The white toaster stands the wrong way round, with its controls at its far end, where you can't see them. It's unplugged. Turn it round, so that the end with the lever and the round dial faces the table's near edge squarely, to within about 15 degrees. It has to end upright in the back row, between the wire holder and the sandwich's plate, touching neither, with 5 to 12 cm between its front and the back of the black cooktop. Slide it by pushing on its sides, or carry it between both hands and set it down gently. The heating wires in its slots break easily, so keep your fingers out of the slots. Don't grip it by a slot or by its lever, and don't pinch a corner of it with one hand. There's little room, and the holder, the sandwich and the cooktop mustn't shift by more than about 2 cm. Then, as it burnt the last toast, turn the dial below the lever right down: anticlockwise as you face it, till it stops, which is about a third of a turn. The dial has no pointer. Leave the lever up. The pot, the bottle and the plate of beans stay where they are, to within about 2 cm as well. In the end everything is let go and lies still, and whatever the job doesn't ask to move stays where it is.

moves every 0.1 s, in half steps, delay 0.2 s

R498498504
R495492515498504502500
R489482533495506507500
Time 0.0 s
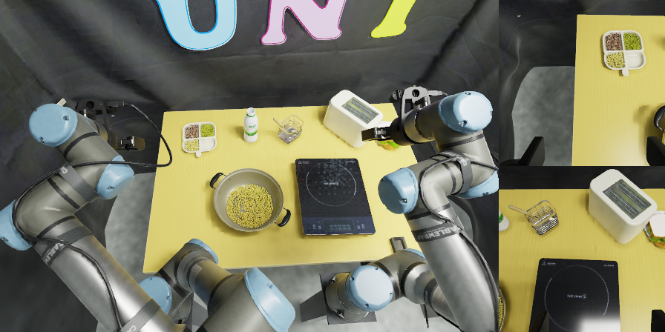C559 R594668376495587549600502508088 L411670366498588547600498508088

R484472556491510509500
R480470576489514511500
R476470597487518513500
R478476615486520518500
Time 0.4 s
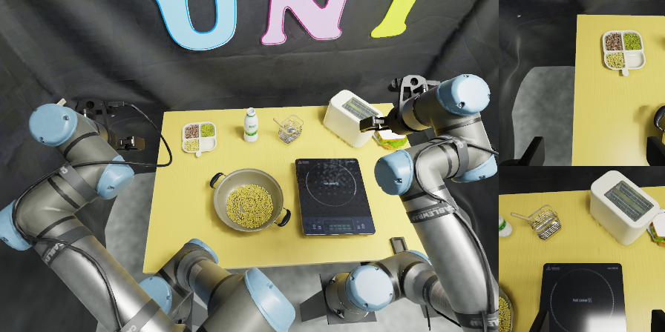C559 R592664383493589546600506503088 L411670366498588547600498508088

R480482635482522520500
R488494652482524522500
R493508670480526522500
R504528678480528524500
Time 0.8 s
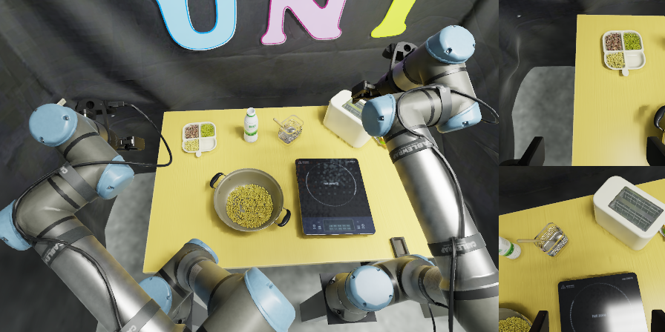C559 R588660405489592538598517489088 L411670366498588547600498508088

R515548687478530524500
R531568686481532526500
R543588685480532524500
R554604675481530526500
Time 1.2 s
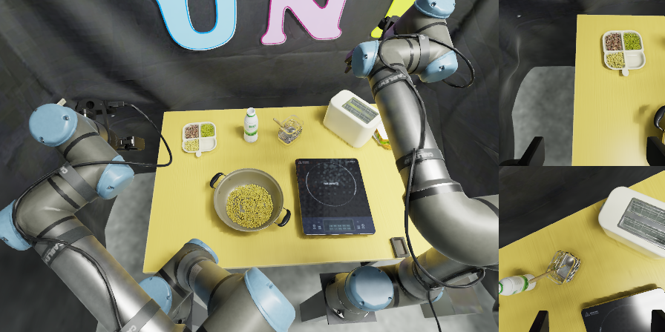C559 R589666438480594529591529469088 L411670366498588547600498508088

R563616664480530524500
R572626647480530524500
R573630627482528522500
R574630609484526522500
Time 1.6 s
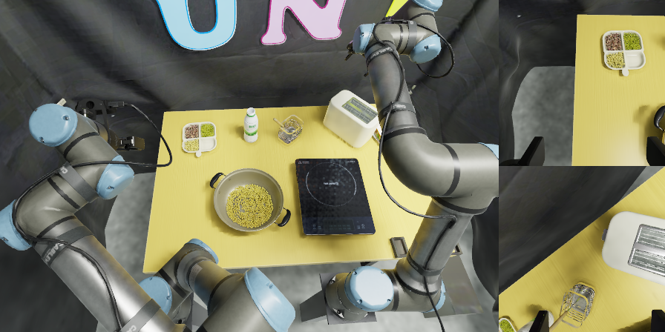C559 R599685470470593522577537448088 L411670366498588547600498508088

R570624589488522519500
R564612570490520517500
R554594551491516513500
R542570536493512511500
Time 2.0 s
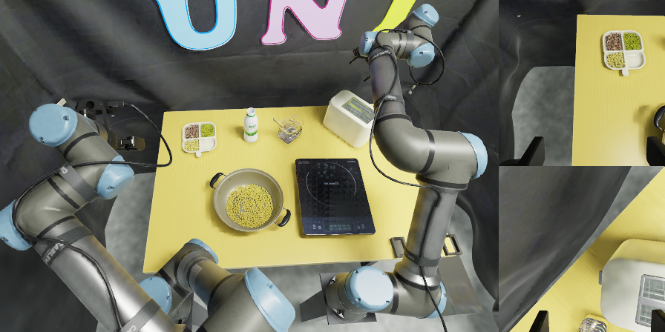C559 R612708489461590519563541433088 L411670366498588547600498508088

R524544520495508507500
R511520509
R502506502
hold
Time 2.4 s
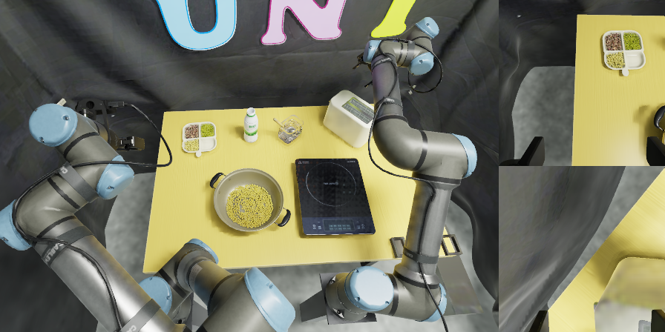C559 R618720495457589518555541428088 L411670366498588547600498508088

hold
hold
hold
R500512500500500500460
R500524500500500500460
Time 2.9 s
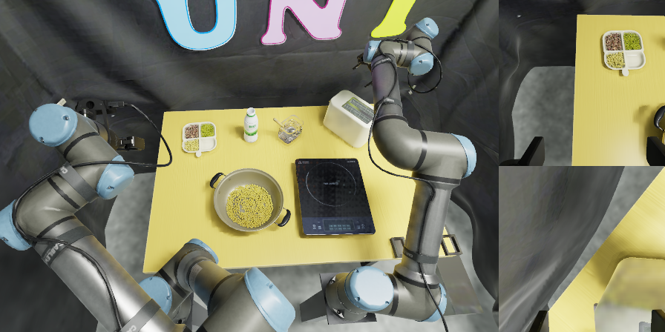C559 R619720495457589518555541427088 L411670366498588547600498508088

R500534498498500500460
R498528498498500502460
R498528498498498502460
R498532498498498502460
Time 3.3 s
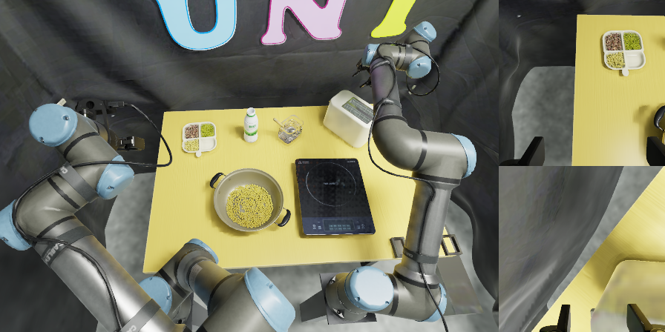C559 R619724495457589518555541427050 L411670366498588547600498508088

R500534498498500500467
R498532498500500500483
R498530498500500502493
R498528498
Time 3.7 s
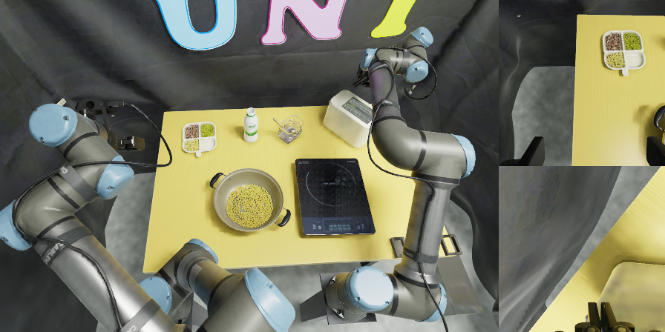C559 R618730495456588517555541427004 L411670366498588547600498508088

R498528498498500502500
R500530496
R498530498
R498532498
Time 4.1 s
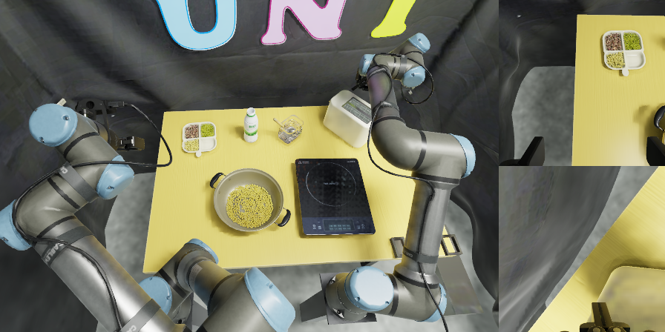C559 R618735494455588516554541427000 L411670366498588547600498508088

R498534498498500502500
R498532498
R498530498
R498530498498500502500
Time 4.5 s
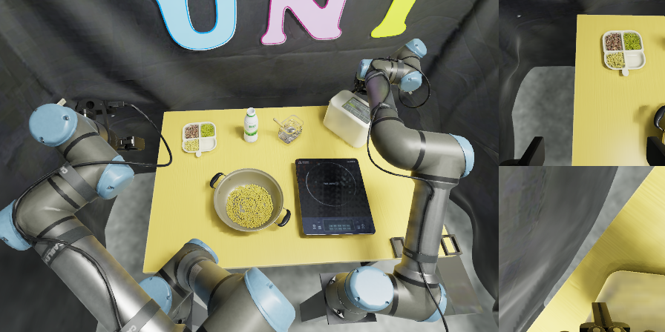C559 R618740494455588515554541426000 L411670366498588547600498508088

R496534496
R496532498
R498530496498500502500
R498532496
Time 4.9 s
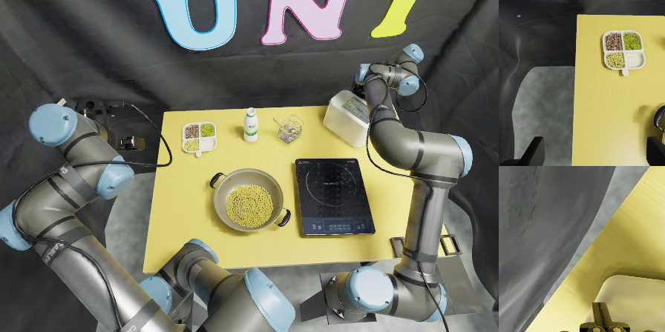C559 R617746494454587515553541426000 L411670366498588547600498508088

R496534496496500502500
R498530498
R491518495
R487506491
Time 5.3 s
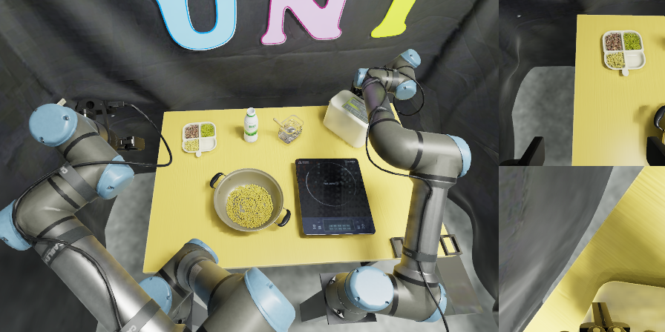C559 R617751493453587513553540425000 L411670366498588547600498508088

R477502488500492502500
R471494491500486502500
R465494490500482502500
R463498490500482500500
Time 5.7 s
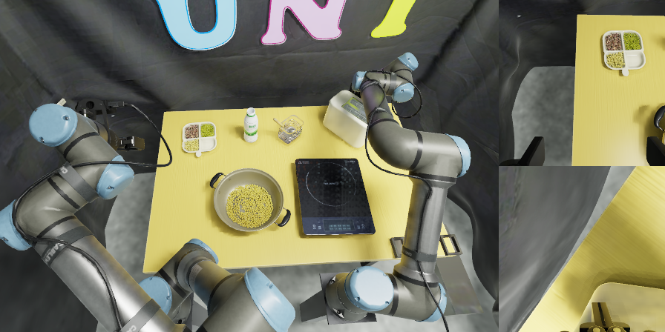C559 R615754491452587512554540426000 L411670366498588547600498508088

R473500493500486500500
R475498493500486500500
R475498491500486500500
R467500487500482500500
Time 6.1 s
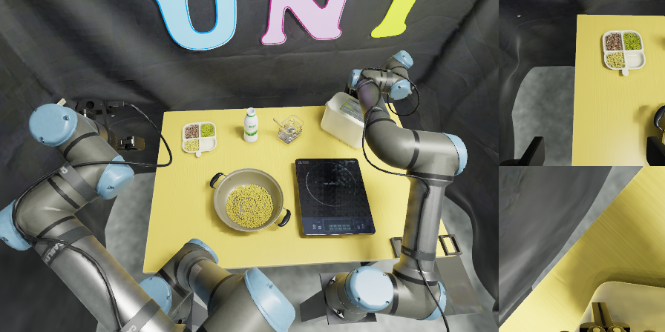C559 R610753490450587507561541432000 L411670366498588547600498508088

R464500486500480500500
R475496493500486500500
R475498491500486500500
R475498489500486500500
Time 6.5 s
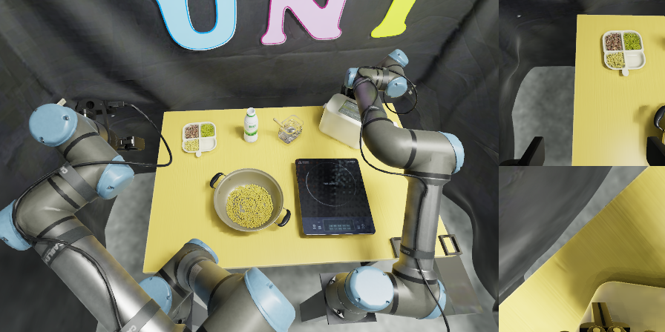C559 R605753487450587502568541439000 L411670366498588547600498508088

R468502481500480500500
R468498481500482500500
R479496488500486500500
R479494488500488500500
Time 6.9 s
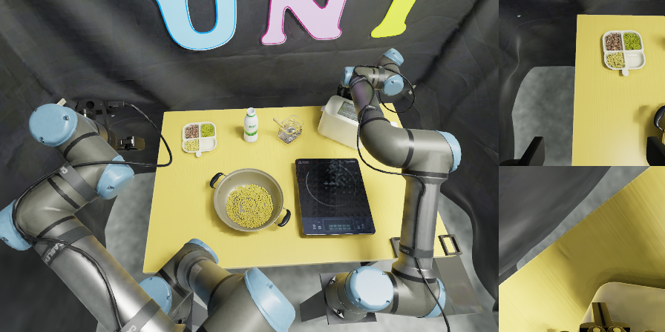C559 R600754485450586497574541446000 L411670366498588547600498508088

R476496484500484498500
R470500479500482498500
R472496479500480500500
R480494486500488500500
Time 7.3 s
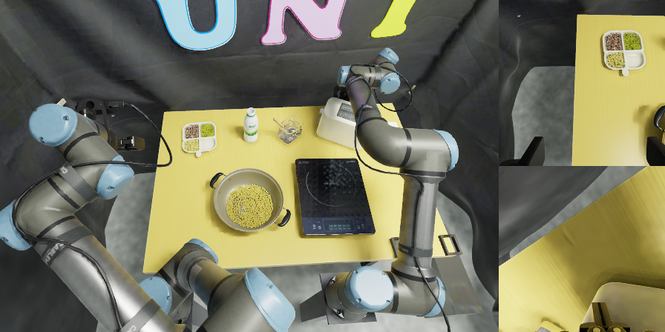C559 R597754482451587492578540453000 L411670366498588547600498508088

R480494484500486500500
R478496482500486500500
R473496475500480500500
R473496475500482500500
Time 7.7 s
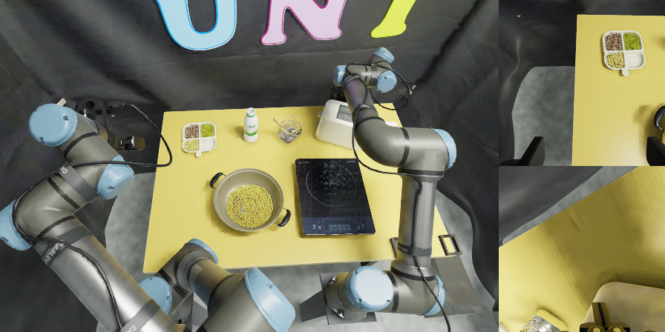C559 R593754479452587488582540460000 L411670366498588547600498508088

R482494482502486500500
R482494482502486500500
R482494480500484500500
R477496474500482500500
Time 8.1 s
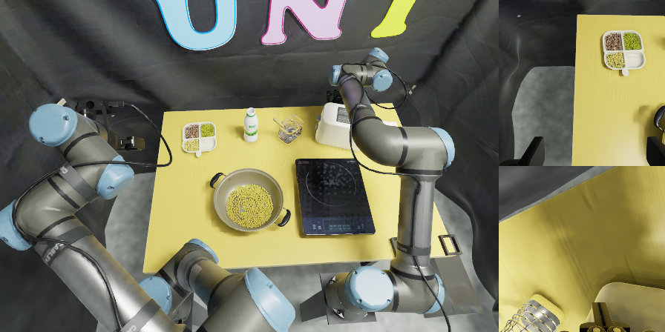C559 R589754476453587483586541469000 L411670366498588547600498508088

R479496474500482500500
R484496482500488500500
R484494480500486500500
R484494478500486500500
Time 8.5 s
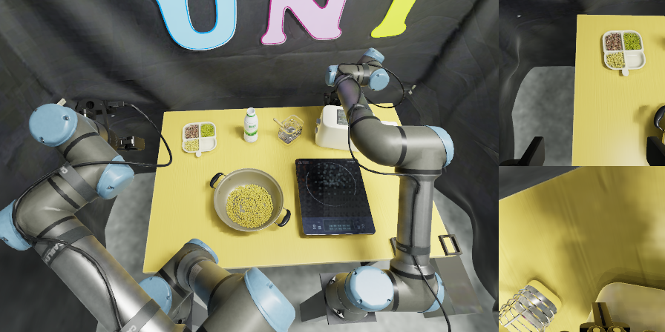C559 R586754471455587478589541478000 L411670366498588547600498508088

R481494470500480500500
R481496472500482500500
R486496479500486500500
R488496479500486498500
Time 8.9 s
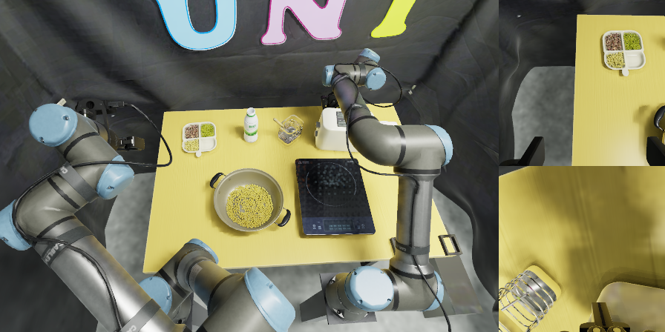C559 R583753467457586474590541486000 L411670366498588547600498508088

R489496475500484498500
R485494467502482500500
R485494467502482500500
R490494479500488500500
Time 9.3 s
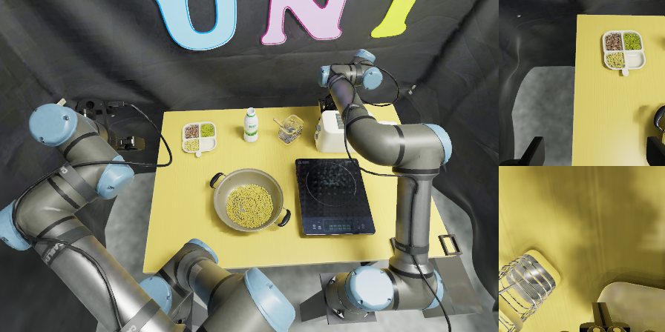C559 R581754463460587470591540495000 L411670366498588547600498508088

R492496479500486500500
R491496475500484500500
R489498467500480500500
R489496469500482500500
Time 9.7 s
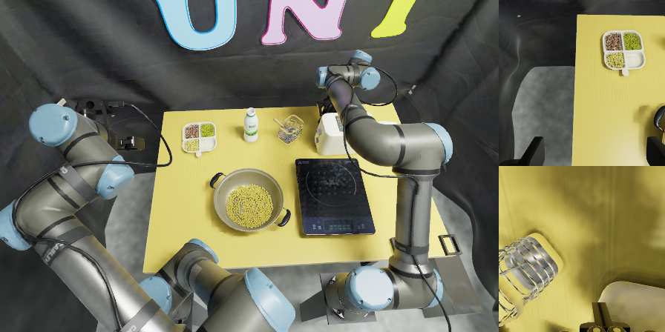C559 R579753459463587467591541503000 L411670366498588547600498508088

R492496477500488500500
R492462501504492496500
R492426521509496493500
R492398521519496486500
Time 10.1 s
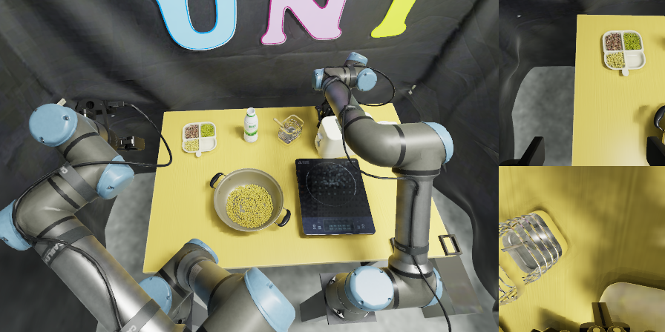C559 R578753454466587463591540512000 L411670366498588547600498508088

R495394507524494481500
R509398491524494479500
R524404483522494480500
R543414469516494478500
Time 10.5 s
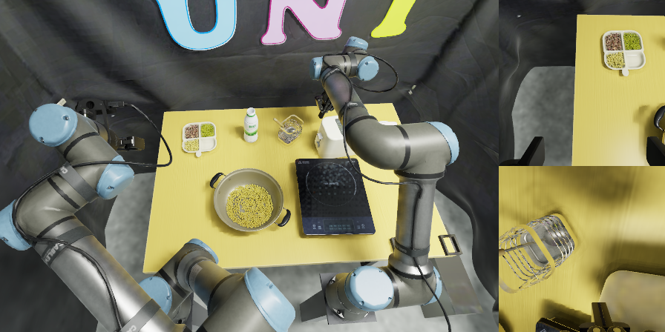C559 R577737456475593472593530519000 L411670366498588547600498508088

R552420462514494478500
R560426458512496479500
R562426457512496481500
R564426459512498479500
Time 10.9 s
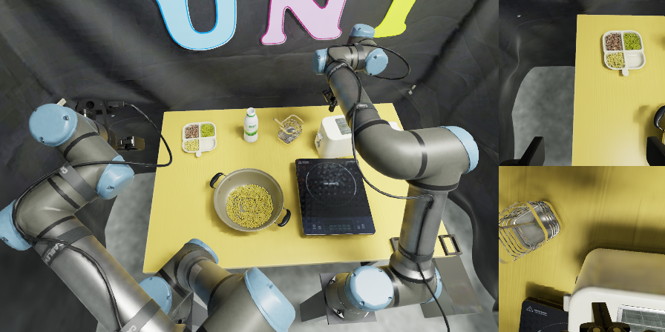C559 R585722451489598481596515524000 L411670366498588547600498508088

R564426457510496479500
R539452472507498487500
R515476488
hold
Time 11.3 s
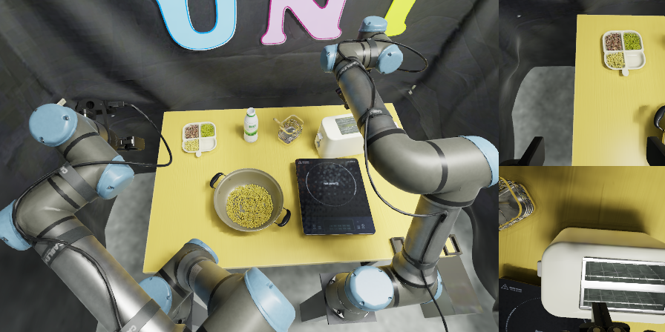C559 R596709444502599488596501527000 L411670366498588547600498508088

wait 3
R509506493504500496500
R517512488505502493500
R522518484509502491500
R519514486507502493500
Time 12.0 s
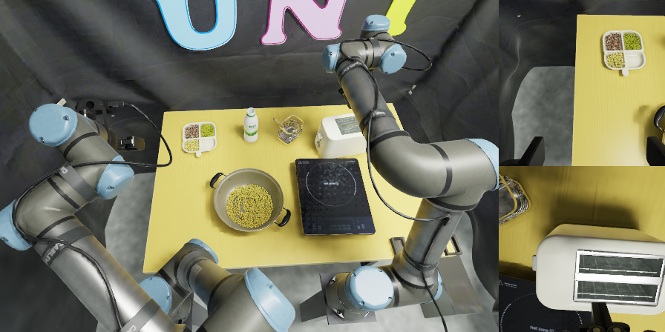C559 R598708442504599489596499527000 L411670366498588547600498508088

R520516484507502491500
R518514484507502491500
R520518484509502491500
R519514486509500493500
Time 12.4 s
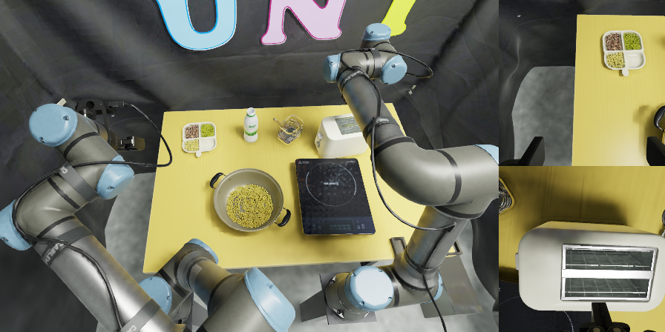C559 R602712439509599494596493525000 L411670366498588547600498508088

R519516486507502493500
R520514484507502491500
R520516484509502491500
R519514486509500491500
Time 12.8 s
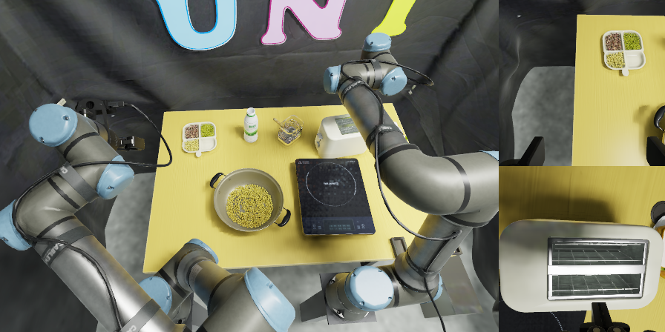C559 R606715437514599498596487524000 L411670366498588547600498508088

R519516486507500493500
R521516486507502493500
R520518484509502493500
R520514484509502491500
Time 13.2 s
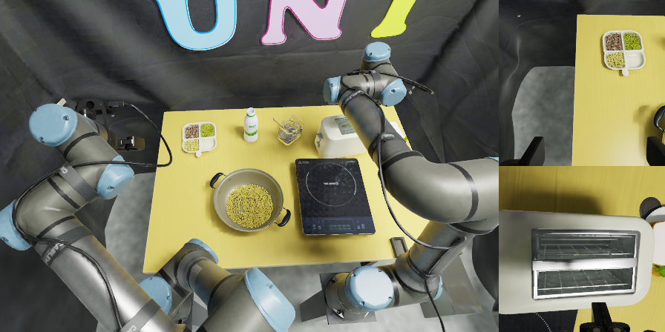C559 R610718434519598503595481523000 L411670366498588547600498508088

R520516484507502491500
R521516486507502491500
R521518486507502491500
R521514486507502493500
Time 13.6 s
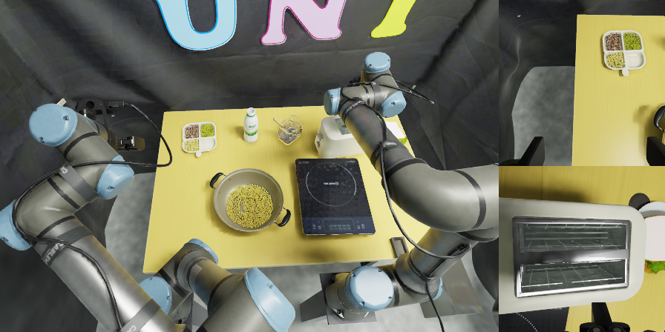C559 R614721431524597508595475520000 L411670366498588547600498508088

R518514484507502493500
R520516484509502493500
R522516484509502491500
R519516486509500491500
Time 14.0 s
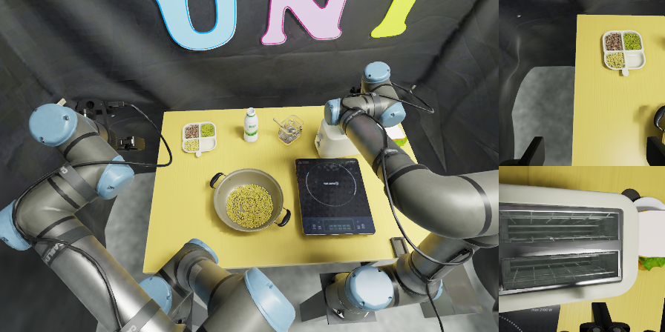C559 R617724429529595512594470518000 L411670366498588547600498508088

R519516486507500491500
R519518486507502493500
R521518486507502493500
R519516486509502493500
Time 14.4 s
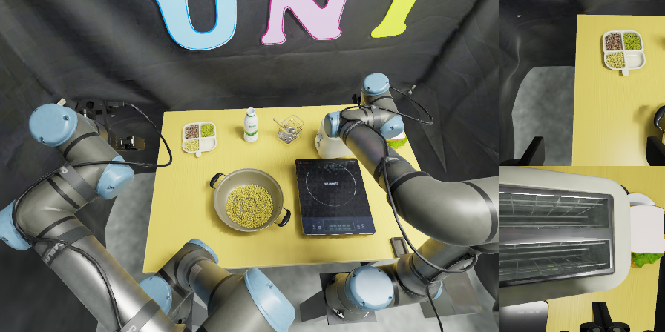C559 R621727426534593517592464515000 L411670366498588547600498508088

R515520488510500495500
R507526493510500497500
R504532496510500499500
R504528498508502499500
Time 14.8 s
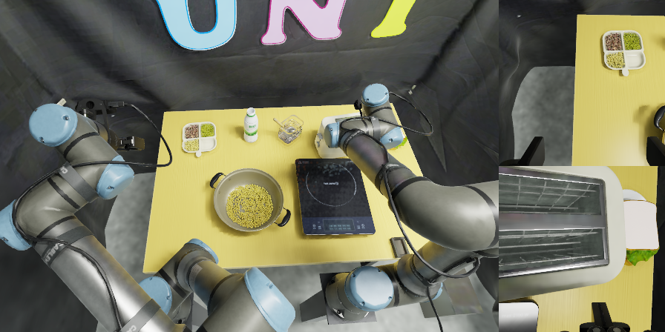C559 R624731424537590521591460512000 L411670366498588547600498508088

R502530498508500499500
R500532500508500501500
R500536500508500501500
R498532502506500501500
